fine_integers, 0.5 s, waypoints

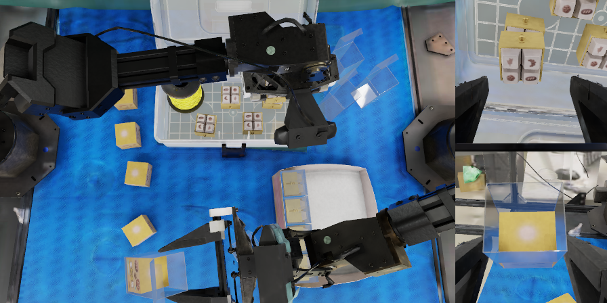R -211 83 225, -12 99 -1, 99 12 1, 51. L 101 -86 129, 17 3 -98, -15 99 1, 58. Camera -138 10 678, 20 0 -98, 1 -100 0
-21057,8347,22451,-11242,-12778,-11203,5074,10130,-8559,12928,-2278,29593,304,5766

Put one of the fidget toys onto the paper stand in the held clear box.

-21538,8155,21846,-11178,-12842,-11179,3960,10800,-9050,11865,-1526,28882,304,5646
